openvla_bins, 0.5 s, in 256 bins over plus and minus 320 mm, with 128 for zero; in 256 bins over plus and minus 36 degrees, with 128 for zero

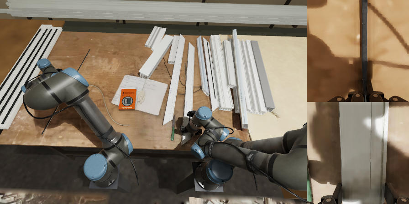R 229 222 1094, -10 53 84, 98 19 0, 62. L -700 -74 1273, -1 54 84, 99 14 -8, 6. Camera 1058, 1 -54 -84

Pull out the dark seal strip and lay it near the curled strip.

128 123 121 128 128 128 254 128 124 121 128 128 128 252
